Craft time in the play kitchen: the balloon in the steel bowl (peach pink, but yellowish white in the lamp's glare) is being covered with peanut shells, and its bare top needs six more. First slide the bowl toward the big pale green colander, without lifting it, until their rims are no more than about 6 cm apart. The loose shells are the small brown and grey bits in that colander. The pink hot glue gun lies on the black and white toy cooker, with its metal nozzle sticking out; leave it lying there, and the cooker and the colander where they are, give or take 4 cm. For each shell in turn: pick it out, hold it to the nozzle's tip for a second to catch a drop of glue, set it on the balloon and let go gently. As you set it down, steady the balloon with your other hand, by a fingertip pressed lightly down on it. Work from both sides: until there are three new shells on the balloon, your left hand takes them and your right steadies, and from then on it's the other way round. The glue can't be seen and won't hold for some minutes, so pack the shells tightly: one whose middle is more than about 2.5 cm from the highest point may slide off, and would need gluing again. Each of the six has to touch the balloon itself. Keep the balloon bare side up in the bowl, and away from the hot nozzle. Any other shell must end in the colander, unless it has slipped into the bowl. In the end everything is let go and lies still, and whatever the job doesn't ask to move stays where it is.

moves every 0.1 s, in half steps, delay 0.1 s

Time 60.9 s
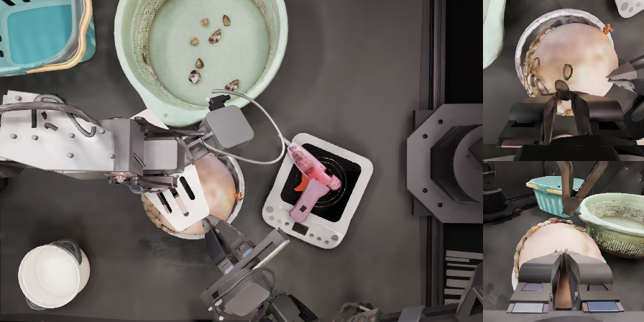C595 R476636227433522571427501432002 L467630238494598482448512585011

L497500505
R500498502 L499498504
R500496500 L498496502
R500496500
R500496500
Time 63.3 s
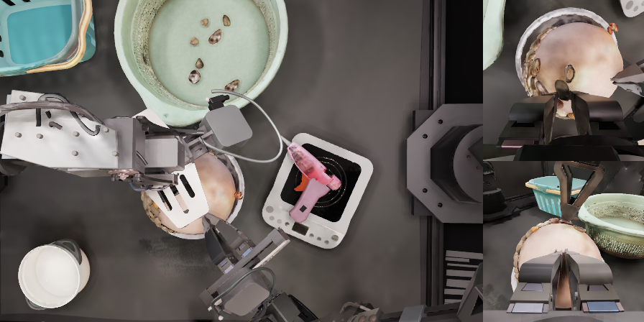C595 R476636227434522571427501432002 L466632239494598482448512585011

L500518500
R500504500 L500516500
R500504498 L500514500
R500504500 L500510498
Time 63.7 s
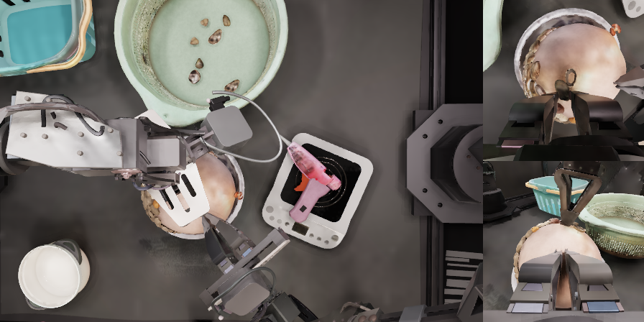C595 R476636227434522571427501432002 L466634239494598482448513585011

R500504500 L500510498
R502506498 L500508498
R500504498 L498506498
R500504498 L500506500
R500504500 L500506498
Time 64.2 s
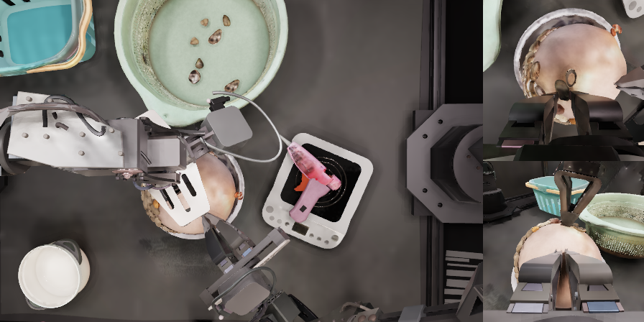C595 R476636227434522571427501432002 L466635239494598482448513585011

L500504500
hold
L500504498
hold
R500500498
L500504500
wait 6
R500498500
R500496500 L500500498500500498514
L500502500500500500509
L500500500500500498505
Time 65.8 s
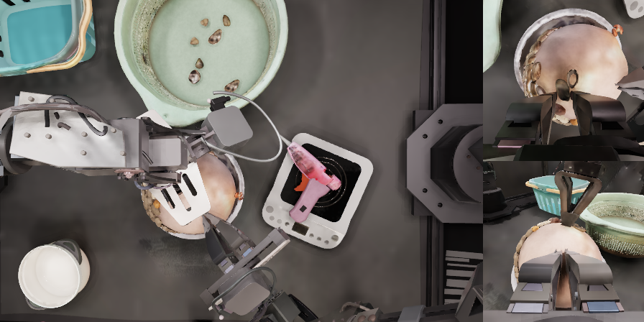C595 R476637227434522571427501432002 L466635239494598482448512584017

R499496504
R498496502
R498496502
R499498504
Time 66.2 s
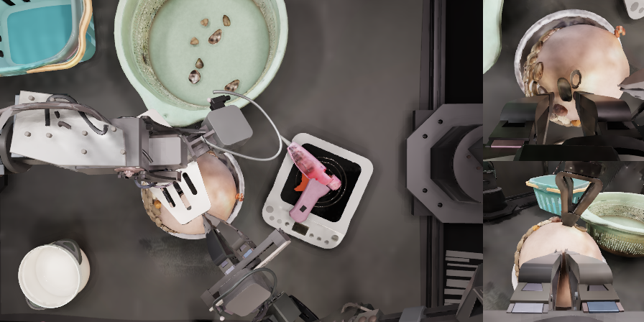C595 R476637226434522571427501432002 L466636239495598482448513584020

hold
L500492500
L500490498
R500498502 L500470498
R500500502 L500450498
R500500500 L504450548502500498500
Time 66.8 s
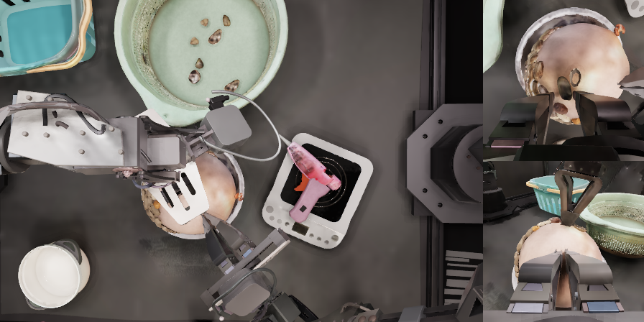C595 R476637227433522571427501432002 L466634239494598482448512585020

L506458596505500495500
L507484645511502494500
L509504671517504493500
L507526673521508492500
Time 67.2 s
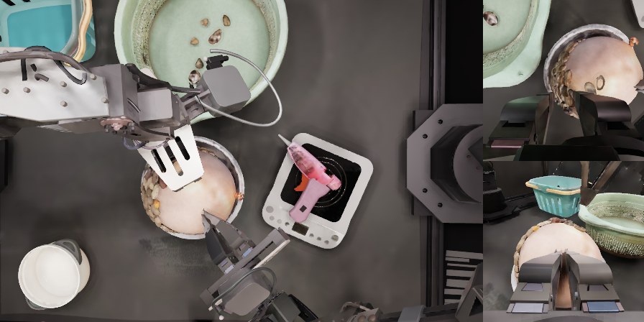C595 R476637227434522571427501432002 L466630255495599485452510587020

L508540665521508490500
R500500500 L509560657521508490500
L506578651521508492500
L503598625517508493500
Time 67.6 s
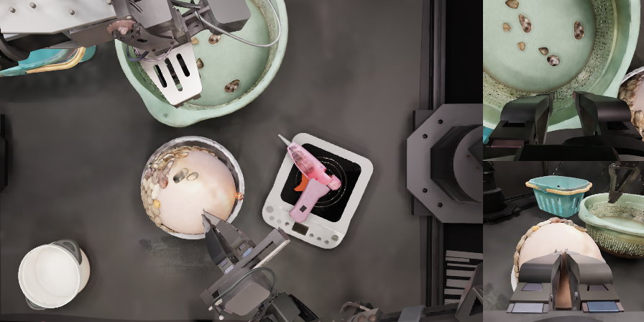C595 R476637227434522571427501432002 L467638283500600497458503591020

R500498500 L503608601513506494500
L503596562510502496500
L500578533
L500544510
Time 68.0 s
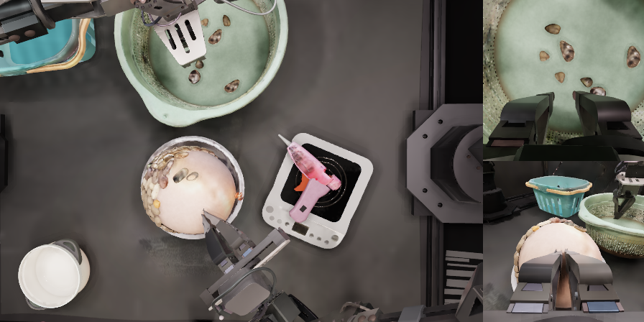C595 R476636227434522571427501432002 L467654299504600504460498592020

L501520504
L501506504
L501504504
hold
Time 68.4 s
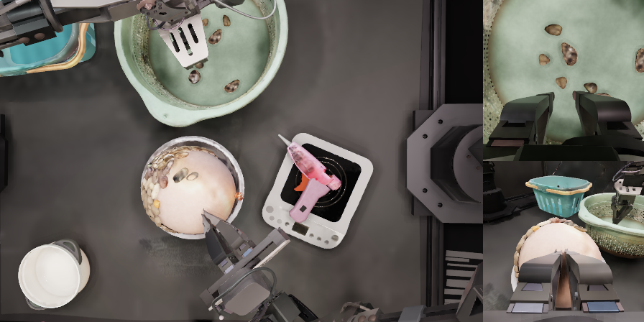C595 R476636227434522571427501432002 L467658299504600505461497592020

hold
hold
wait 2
L502500502500500500508
L503506506500500500508
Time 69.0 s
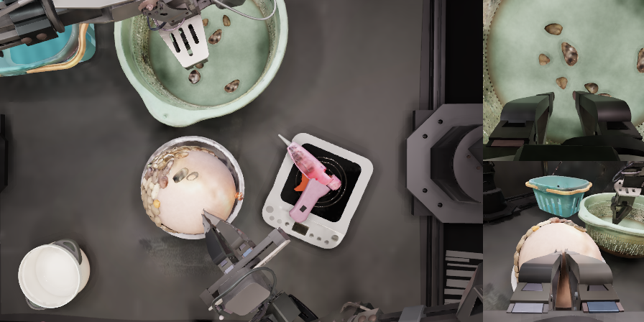C595 R476636227434522571427501432002 L467659299504600505461497592021

L501510506500500500505
L502512502
R500502500 L502508500
L498512500
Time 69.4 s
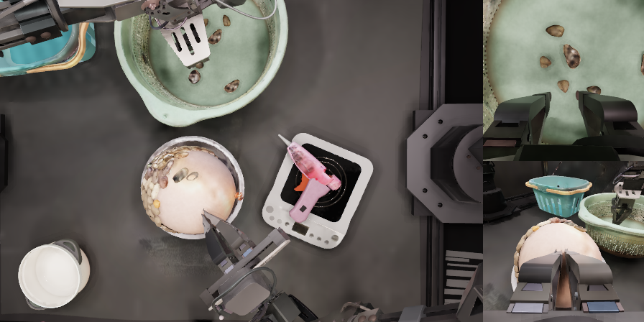C595 R476636227434522571427501432002 L467661300504600505461497592027

R500502500 L498514500
L497516496
L493518497
L495518495
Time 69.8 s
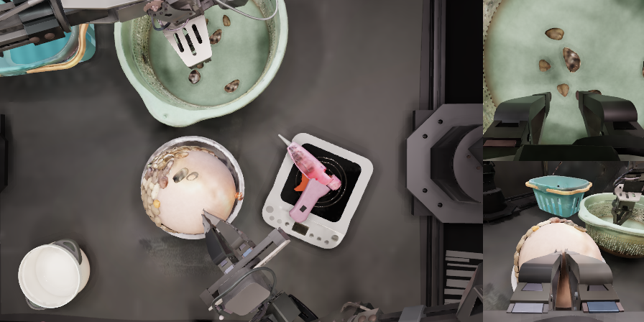C595 R476636227434522571427501432002 L468662300505600505461497592027

L493518497
L494516499
L493520497
L493516497
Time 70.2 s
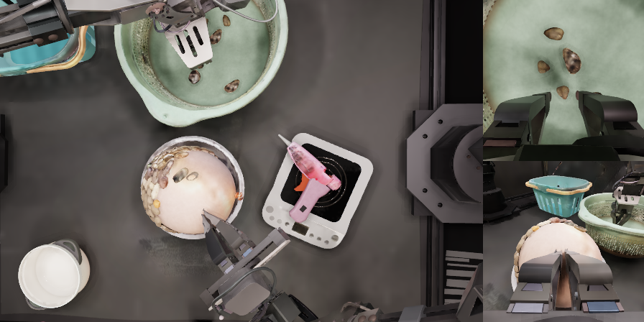C595 R476636227434522571427501432002 L468664300505600505461497592027

L493516497
L494518499
L495518497
L495516497
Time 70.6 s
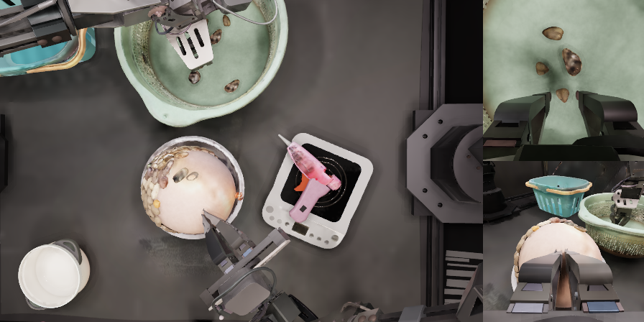C595 R476636227434522571427501432002 L468666300505600505461497592027

R500502500 L493514497
L495510495
L495508497
L493506497
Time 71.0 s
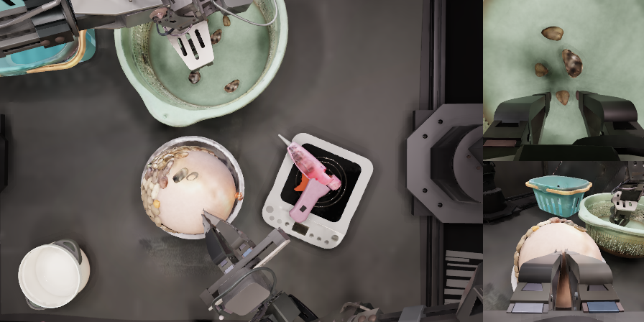C595 R476636227434522571427501432002 L468668300505600505461497592027

L493506497
L495504497
L496504499
L496502499
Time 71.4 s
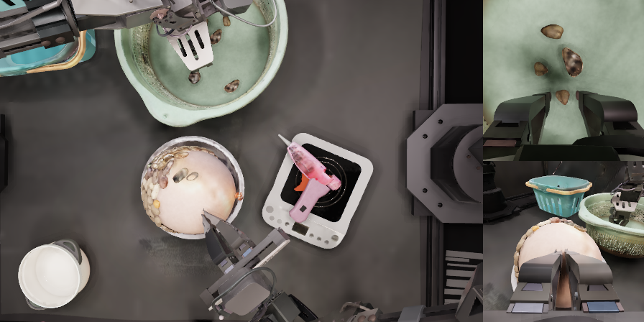C595 R476637227434522571427501432002 L467668300504600505461497592027

hold
L497502496
R500500500
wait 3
L500498500500500500480
R500498500 L500500500500500500480
L498502502500500500490
L498500502500500500494
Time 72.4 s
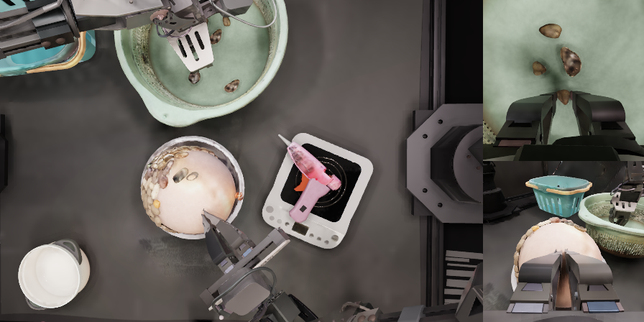C595 R476637227434522571427501432002 L467668300504600505461497592013

L498500502500500500494
R500496500 L498500502500500500494
hold
L499500504
hold
R500496500
hold
R500496500
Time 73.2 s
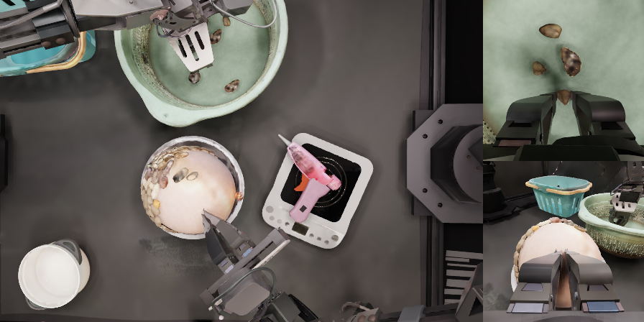C595 R476637227434522571427502432002 L467668300504600505461497592013

R500496500
R500496500
R498496500
hold
L498474502500500500504
L498450502
L511400492502508498500
L531352482507514491500
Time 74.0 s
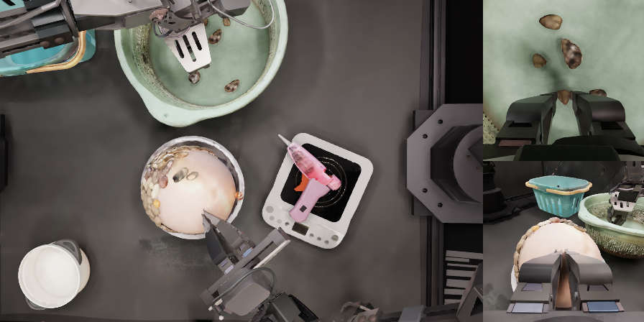C595 R476636227434522571427501432002 L465666299500600504461497592013

L561338451509526482500
R500500500 L583346417511540480500
L604372387510550476500
L612392375510554474500
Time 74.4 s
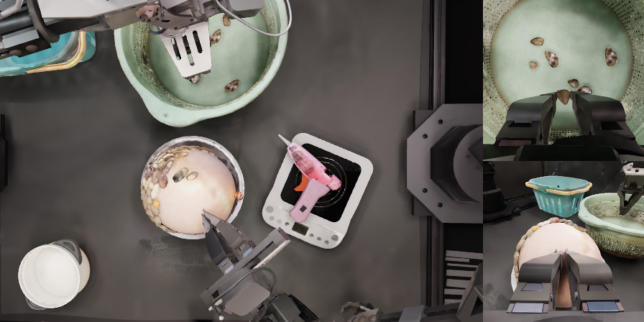C595 R476636227434522571427501432002 L474644292507599507476495597013

L617426366509554472500
R500500500 L618462362508554474500
L615514367504548477500
R500502500 L610546374502544477500
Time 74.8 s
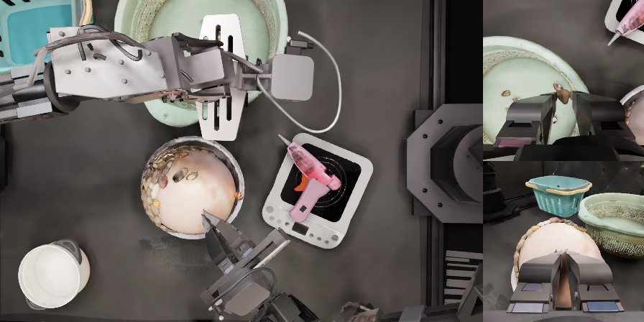C595 R476636227434522571427501432002 L493635271523597507507491599013

L578576410501530484500
L551588443500518490500
L528570473499508494500
L514550487
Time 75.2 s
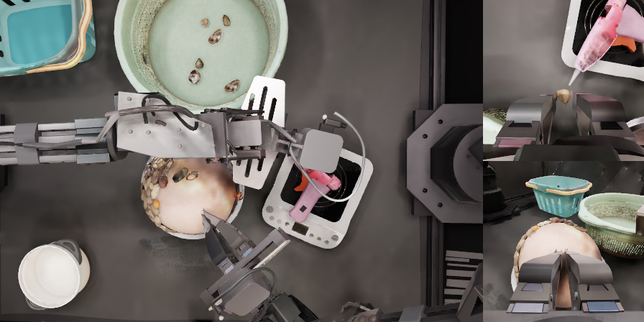C595 R476636227434522571427501432002 L505649257530595504522489597013

L509518492
L507504495
R500504500 L507494495
R500504502 L507494493
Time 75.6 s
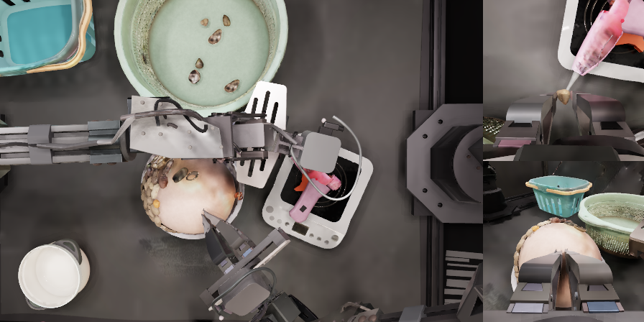C595 R476636227434522571427501432002 L505654257531595504522489597013

L507494493
L507494493
R500504500 L505496493
L503496495
L503494495
L504494497
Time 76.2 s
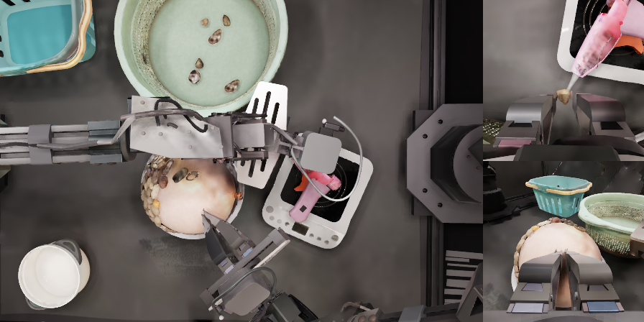C595 R476636227434522571427501432002 L506654257531595503523489597013

L502494498
hold
L502496498
L502496498
L502496498
L502494500
L502496502
hold
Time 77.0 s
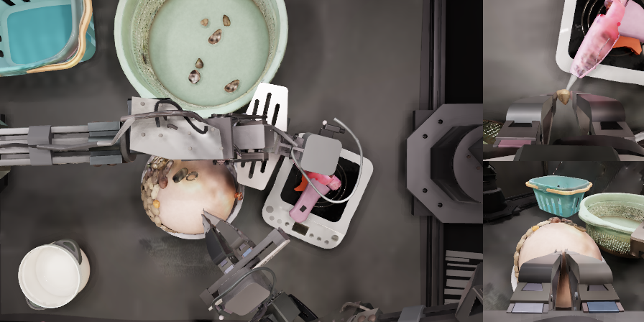C595 R476637227434522571427501432002 L506654256532595503523489597013

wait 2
L500504498
L500508500
R500500502 L500514500
R500500500 L498518498
L496524499
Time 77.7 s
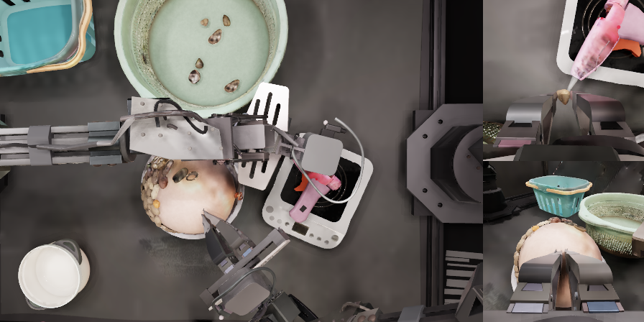C595 R476637227434522571427501432002 L506654256533594503523489597013

L496528499
L494528499
R500498500 L494528501
L494522499
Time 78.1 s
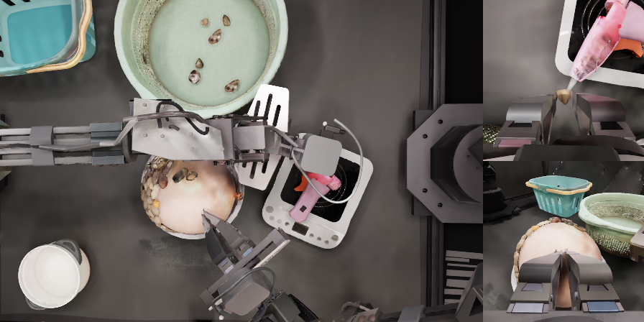C595 R476637227434522571427501432002 L507656256533594503523489597013

R500496500 L494518499
L494516501
L494514499
L494514499
L494516499
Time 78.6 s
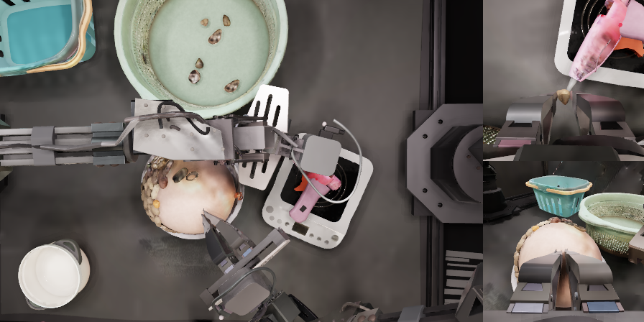C595 R476637227434522571427501432002 L506657256533594503523489597013

L496510503
L496508503
R500498500
hold
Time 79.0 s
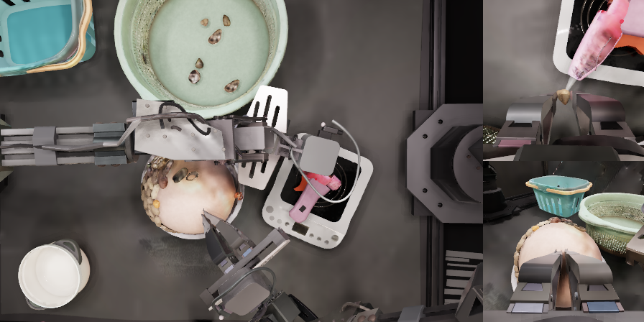C595 R476637227434522571427501432002 L506658256532595503523489597013

R500496500
hold
R500496500
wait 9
R500500500
hold
hold
hold
L500476500
R500502500 L502454500501500496500
L486420490499476494500
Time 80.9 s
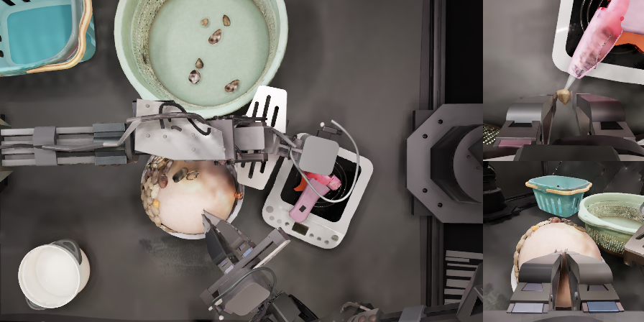C595 R476636227434522572427501432002 L505658256531595503523490597013

L470390481499450494500
L454384469495424497500
L447400462494408501500
L444422467490400504500
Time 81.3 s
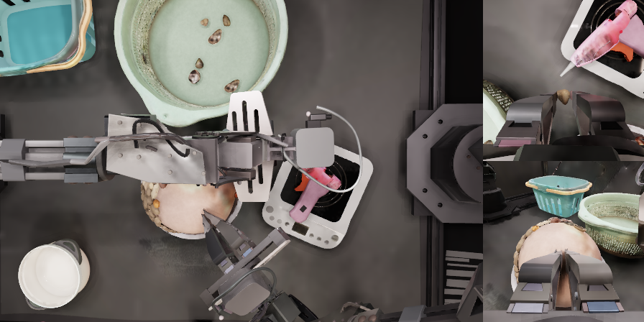C595 R476636227434522572427501432002 L499646253527596512485492599013

R500502498 L446428471487398504500
R500504500 L447426477484396501500
R500504500 L449426476482396499500
L445432473480398499500
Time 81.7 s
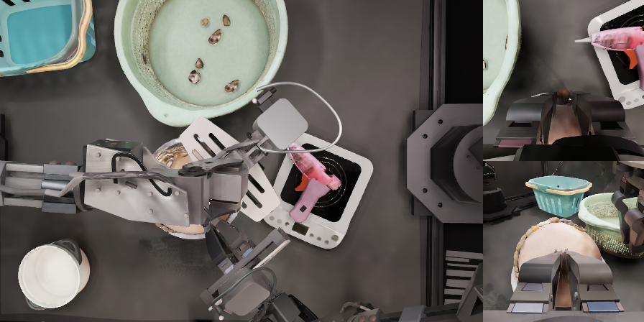C595 R476636227434522571427501432002 L490638247510598518427495568013

L444432467478398500500
L432434461478400500500
R500504500 L422440459480400503500
R500504500 L426466460487434506500
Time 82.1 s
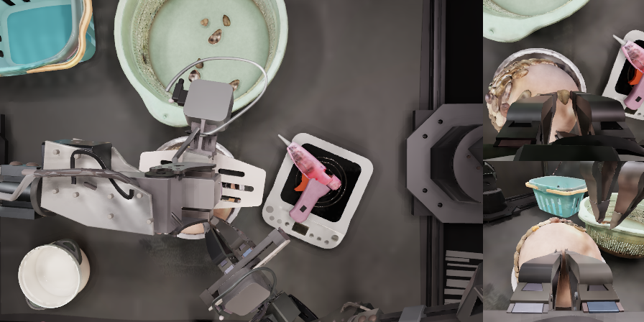C595 R476636227434522571427501432002 L480629241499600510400499506013

R500506500 L433494463494466511500
R502506502 L457512477497488509500
R500504500 L480516489499496506500
L494508499
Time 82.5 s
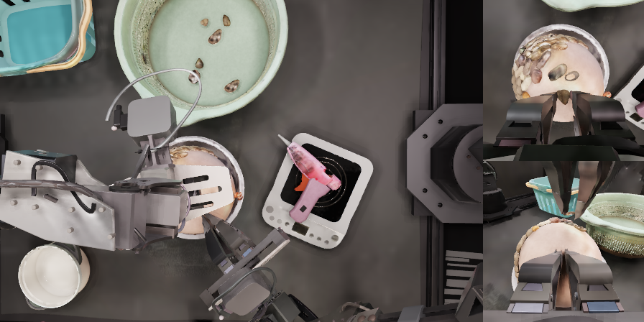C595 R476637227433522571427501432002 L471629236492600505402493483013

L494498501
L496498501
hold
L496498501
L498496502
R500500500 L498496502
hold
R502498500
hold
R500498502
hold
R500496500
R500494500
R500496500
R500494500
R500494500
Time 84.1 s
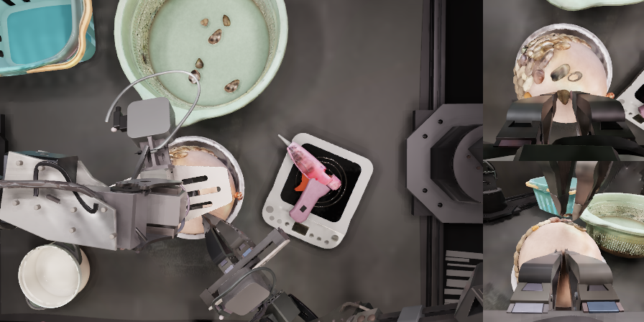C595 R476637227434522571427501432002 L470630235491599505402492483013

R500494500
R500494498
R500496500
R500496500
hold
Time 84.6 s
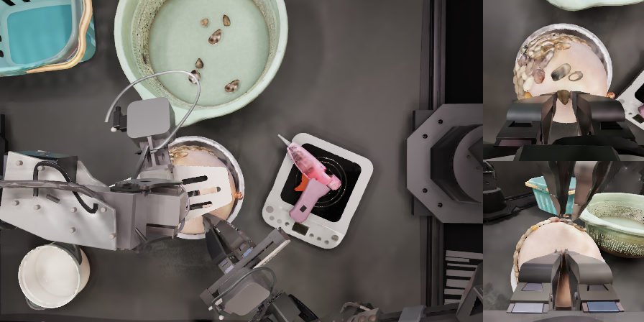C595 R476636227434522572427501432002 L470629235491599505402492483013

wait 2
L498504500
L498508498
R498498500 L496514501
R500500500 L496518501
L498520498
L498522498
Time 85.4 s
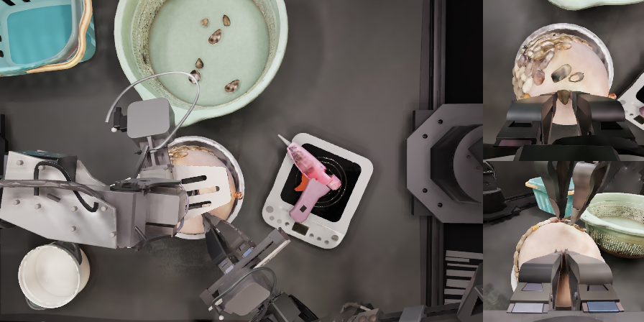C595 R476636227434522572427501432002 L470631235492600505402493483013

R500504500 L496522499
L498520498
R500504500 L496520501
L498516500
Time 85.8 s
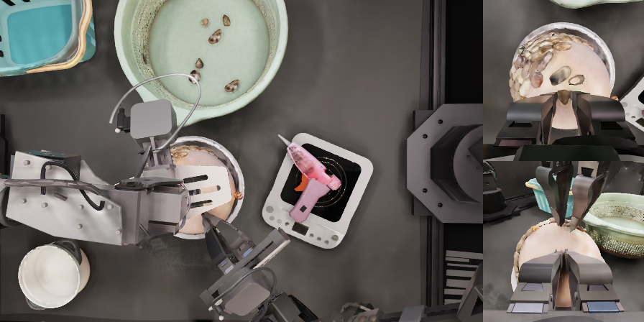C595 R476636227434522571427501432002 L470633235492600505402493483013

R500506500 L498514500
R500506500 L498512500
R500506500 L496510501
R500506500 L498510500
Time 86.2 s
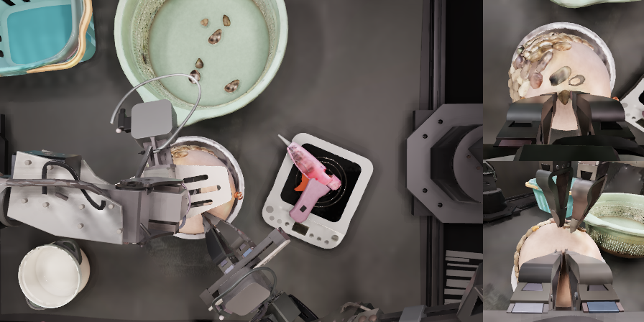C595 R476636227434522571427501432002 L470634235492600505402493483013

R500506498 L498510500
R500506500 L498510498
L496508499
L498506502
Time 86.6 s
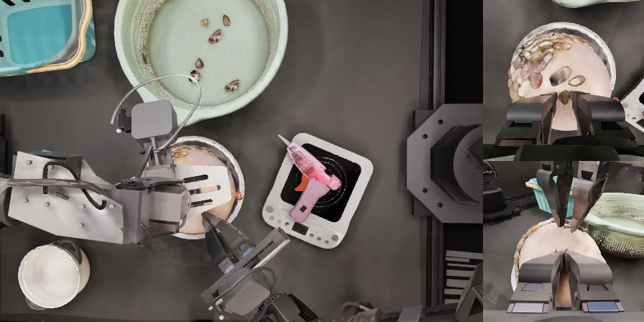C595 R476637227433522571427501432002 L470635235492600505402493482013

L498506500
L498504500
L498504500
hold
hold
R500498500
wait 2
L500502500500500500514
L500504502500500500508
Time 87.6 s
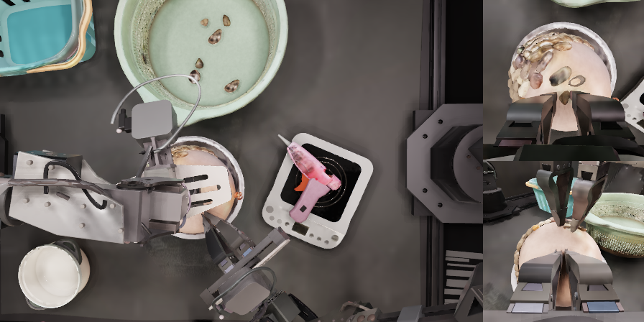C595 R476637227433522571427501432002 L469635235492600505402493482015

hold
hold
R500496500
hold
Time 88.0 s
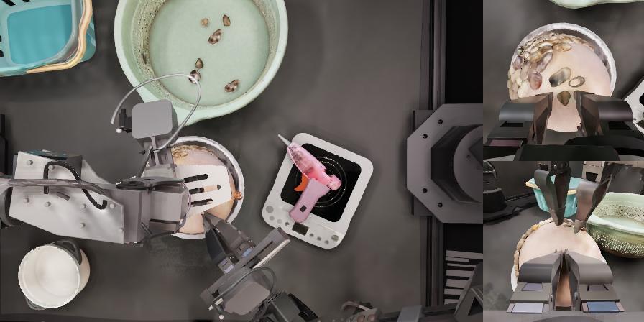C595 R476637227433522571427501432002 L469635236492600505402493482022

hold
R500494500
R500496500
R500496500
R500496500
R500494500
R500496500
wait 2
